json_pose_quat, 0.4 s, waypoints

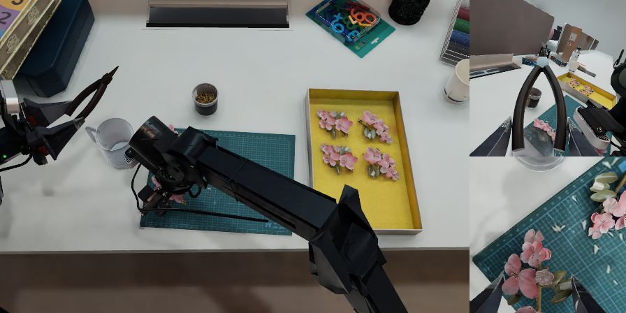R 310 104 51, 17 24 -96, 76 -65 -3, 59. L 394 264 189, 51 -86 0, -82 -49 31, 49. Camera -3 -5 851, 43 -2 -90, -1 -100 2
{"right": {"position": [0.310, 0.104, 0.051], "rotation": [0.075, -0.900, -0.410, -0.128], "gripper": 0.059}, "left": {"position": [0.394, 0.264, 0.189], "rotation": [0.440, 0.663, -0.251, 0.552], "gripper": 0.049}}

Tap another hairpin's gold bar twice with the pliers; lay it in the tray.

{"right": {"position": [0.330, -0.004, 0.148], "rotation": [0.268, -0.822, -0.449, -0.229], "gripper": 0.046}, "left": {"position": [0.366, 0.157, 0.190], "rotation": [0.514, 0.620, -0.341, 0.485], "gripper": 0.030}}
